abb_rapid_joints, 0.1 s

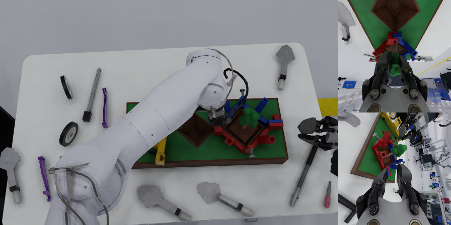R joints -48 -22 19 -69 -101 -8 -66, 425 -304 168, 27 92 -28, 61 6 79, 21. L joints 15 -94 -8 -48 -159 41 70, 487 -93 154, 0 -26 -97, 100 -2 1, 17. Camera 139 72 1019, 39 -2 -92, -6 -100 0
T_ROB_R: MoveAbsJ [-47.7,-22.3,19.4,-69.1,-100.5,-8.4,-66.4], vmax, fine, tool0;
T_ROB_R: g_MoveTo 21.4;
T_ROB_L: MoveAbsJ [14.8,-93.5,-8.2,-47.9,-159.4,40.9,69.7], vmax, fine, tool0;
T_ROB_L: g_MoveTo 16.7;

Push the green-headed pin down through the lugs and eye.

T_ROB_R: g_MoveTo 22.4;
T_ROB_L: MoveAbsJ [15.0,-93.7,-8.0,-47.8,-159.0,40.9,69.4], vmax, fine, tool0;
T_ROB_L: g_MoveTo 0.0;
